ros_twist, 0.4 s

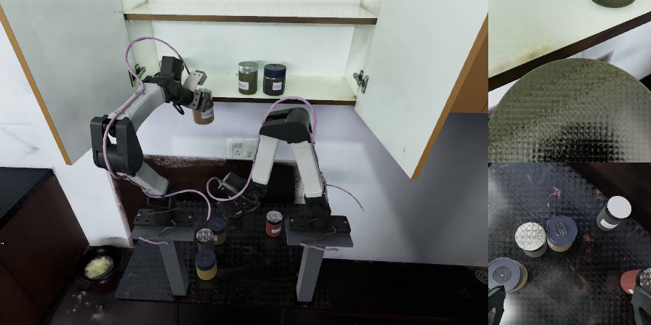R 144 43 370, 57 36 -74, 66 -74 14, 89. L 303 159 727, 75 -41 -52, -49 -87 -2, 77. Camera -650 -41 1141, 81 4 -58, 5 -100 0

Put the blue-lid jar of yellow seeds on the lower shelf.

right_twist: {linear: {x: -0.120, y: 0.071, z: -0.223}, angular: {x: 0.14, y: 0.05, z: 0.44}}
right_gripper: {position: 0.090}
left_twist: {linear: {x: 0.034, y: -0.047, z: 0.177}, angular: {x: -0.04, y: 0.00, z: 0.17}}
left_gripper: {position: 0.037}
